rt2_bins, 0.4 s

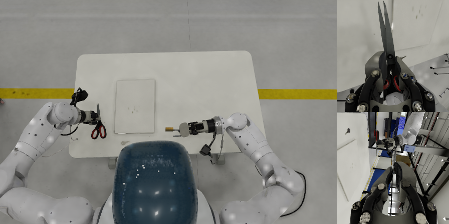R 368 -83 219, -19 98 -3, -17 0 99, 7. L 449 303 121, 25 -42 -87, 8 -89 45, 16. Camera 29 -18 1306, 36 -1 -93, 2 -100 2

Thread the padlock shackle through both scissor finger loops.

0 128 128 128 128 128 128 255 114 85 158 72 118 126 255
